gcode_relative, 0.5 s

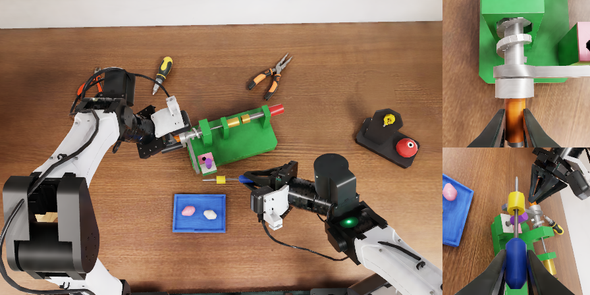R 249 -27 149, 39 84 -38, 71 -1 70, 16. L 369 148 87, 15 -50 -85, -96 -28 -1, 14. Camera 39 34 883, 36 0 -93, -2 -100 -1

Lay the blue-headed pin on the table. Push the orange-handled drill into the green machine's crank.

T1 G91 G1 X0.0 Y0.0 Z0.0 A0.0 B0.0 C0.0 S1.2
T2 G91 G1 X-0.1 Y27.3 Z-21.3 A6.0 B1.0 C3.0 S30.8
